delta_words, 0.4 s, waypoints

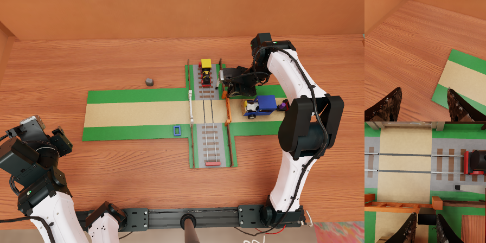R 183 715 377, -42 91 -2, -4 1 100, 20. L -390 608 180, -37 57 73, 89 -1 46, 55. Camera 795, 0 94 34, 100 0 0

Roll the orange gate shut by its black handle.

R right 2 down 5 away 3 tipright 1 open 17 L right 12 down 3 away 1 tipnear 1 cw 1 tipright 2 open 1
